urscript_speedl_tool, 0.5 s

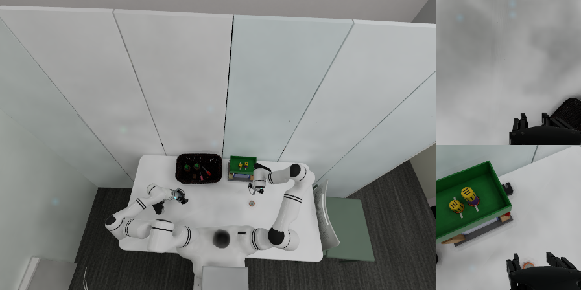R 247 1326 464, 11 97 21, 89 0 -46, 50. L -181 1350 419, 31 93 20, -53 -1 85, 27. Camera 1462, 1 86 50, 100 -1 0

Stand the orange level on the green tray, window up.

speedl(in_tool([-0.091, 0.019, 0.060, -0.11, 0.03, 0.46]), a=5) # right
rq_move(44) # right
speedl(in_tool([0.000, 0.000, 0.000, 0.00, 0.00, 0.00]), a=5) # left
rq_move(145) # left
